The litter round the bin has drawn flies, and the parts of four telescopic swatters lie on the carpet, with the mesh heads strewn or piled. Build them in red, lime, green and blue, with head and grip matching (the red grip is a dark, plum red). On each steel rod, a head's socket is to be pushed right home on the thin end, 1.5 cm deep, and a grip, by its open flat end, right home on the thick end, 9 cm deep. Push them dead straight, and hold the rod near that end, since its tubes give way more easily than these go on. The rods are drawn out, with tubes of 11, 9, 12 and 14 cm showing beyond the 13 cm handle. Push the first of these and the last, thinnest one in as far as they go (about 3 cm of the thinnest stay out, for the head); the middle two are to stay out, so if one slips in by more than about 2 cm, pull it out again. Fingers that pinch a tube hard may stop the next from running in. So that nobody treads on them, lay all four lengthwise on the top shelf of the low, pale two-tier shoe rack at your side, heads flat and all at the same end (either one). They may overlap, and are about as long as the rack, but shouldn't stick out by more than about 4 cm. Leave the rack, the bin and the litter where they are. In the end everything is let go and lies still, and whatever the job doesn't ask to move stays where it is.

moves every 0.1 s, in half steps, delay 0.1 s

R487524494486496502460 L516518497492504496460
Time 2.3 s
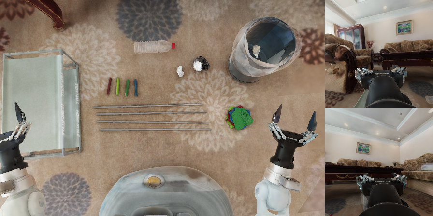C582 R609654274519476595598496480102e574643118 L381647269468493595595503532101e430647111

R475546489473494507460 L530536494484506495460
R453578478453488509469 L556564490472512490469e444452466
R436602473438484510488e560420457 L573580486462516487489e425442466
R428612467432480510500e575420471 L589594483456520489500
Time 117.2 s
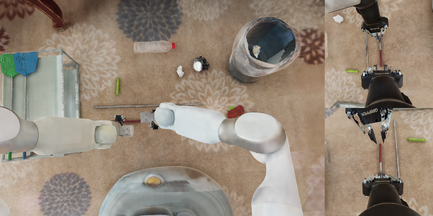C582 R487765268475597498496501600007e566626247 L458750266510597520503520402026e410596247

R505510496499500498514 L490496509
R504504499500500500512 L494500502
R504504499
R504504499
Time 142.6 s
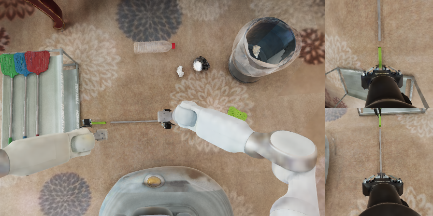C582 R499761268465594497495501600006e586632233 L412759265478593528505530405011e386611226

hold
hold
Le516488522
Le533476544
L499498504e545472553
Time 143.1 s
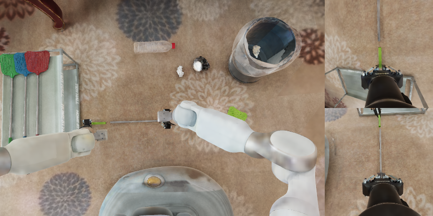C582 R498760268465594497495501600007e586632233 L412760265479593528505530405011e388610228

L496498501e550472551
L494498502e558470555
L491496505e567468556
L488494508
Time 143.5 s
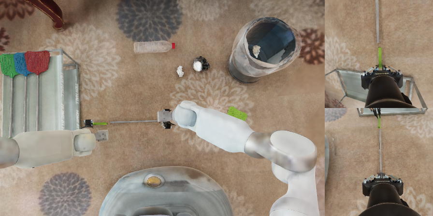C582 R498760268465594497495501600007e586632233 L413760264480594528505529405012e395606236

L484492508
L489496504
L495496504
L497498503
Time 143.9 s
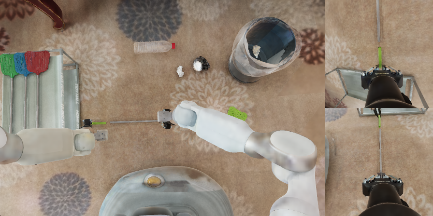C582 R498760268465594497494501600007e586632233 L412760265479593528505530405012e399604239

L496498501
hold
hold
hold
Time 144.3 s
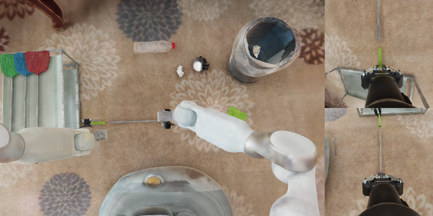C582 R498760268465594497495501600007e586632233 L412759265478593529505530405012e400603240

hold
hold
L509500501
L516500503
L518500504
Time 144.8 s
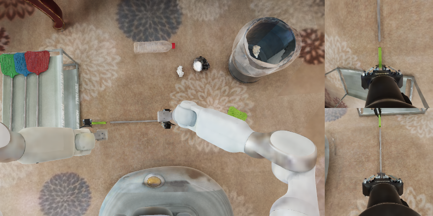C582 R498760268465594497495501600007e586632233 L413759265478593529505530405012e401603241

L516502503e526498515
L515502501e531498517
L512500504
L507500502
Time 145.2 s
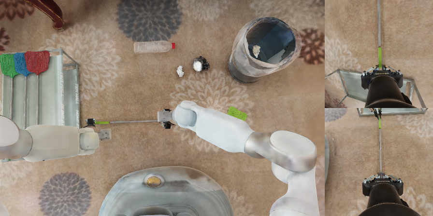C582 R498760268465594497495501600007e586632233 L416759266479593528505530405012e405603243

L504500501
Le515498508
Le515498508
hold
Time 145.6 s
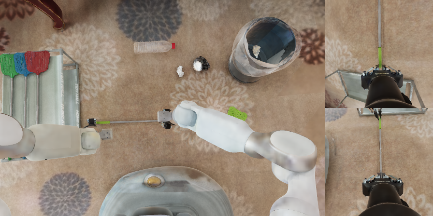C582 R498760268465594497495501600007e586632233 L417759266479593529505530405012e407603244

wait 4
L500500500
L502500499
L504500499e518496509
L504500499e523496511
L505498503
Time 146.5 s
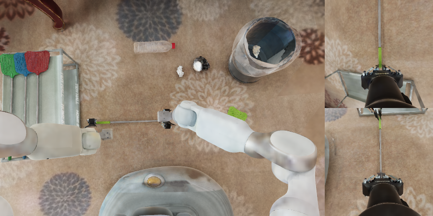C582 R498760268465594497495501600007e586632233 L417759266478593528505530405012e409602245

L504498501
L506500500
L508500499
L511500501
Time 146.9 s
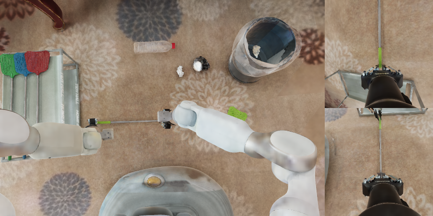C582 R498760268465594497495501600007e586632233 L418759266478593529505530405012e411602246

L513500500e520500508
L513500500e522498510
L507500502
L503500501
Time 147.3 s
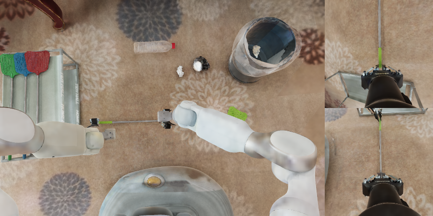C582 R498760268465594497495501600007e586632233 L420759266478593529505530405012e413602247

hold
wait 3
R493500498 L509500501
R487500498 L520500502
R477500499 L534500501
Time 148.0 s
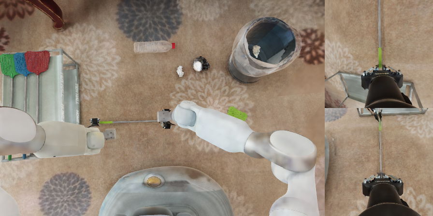C582 R498760268465594497494501600007e585632234 L421759266478593529505530405012e415602248

R472500499 L544500500
R468500498 L549502501
R463500497 L554502499
R459498497 L557502500
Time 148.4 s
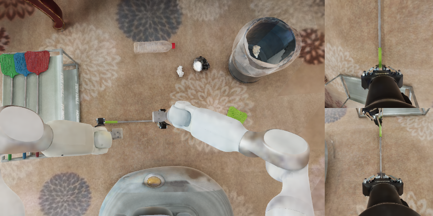C582 R493761268466594497494501600006e582634234 L428759266477593529505530405012e418603249

R461498496 L557500500
R461498496 L556500503
R461496498 L556502503
R461496498 L556502503
